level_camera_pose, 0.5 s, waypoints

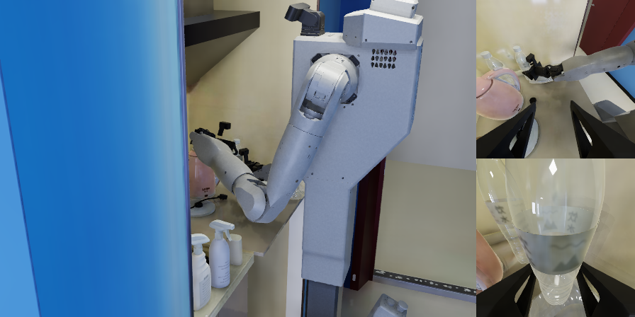R -8 897 2316, -53 22 82, 84 0 54, 59. L -34 692 1978, 52 49 70, 80 0 -60, 58. Camera 984, 0 34 94, 100 0 0
R498724829447522582584500554059 L492673745552549570580500440058

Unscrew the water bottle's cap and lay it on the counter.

R498715828447522582584500554018
